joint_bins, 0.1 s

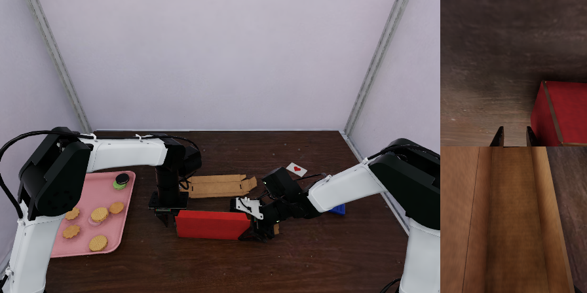R joints 42 108 48 6 -31 -35, 246 -67 13, 4 71 -70, 100 -5 0, 62. L joints -42 123 94 -71 9 -42, 249 139 36, -24 2 -97, 1 -100 -3, 21. Camera -161 -2 665, 77 0 -64, 0 -100 0

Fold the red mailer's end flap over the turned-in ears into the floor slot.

128 128 128 128 128 128 161 128 129 130 126 127 128 0
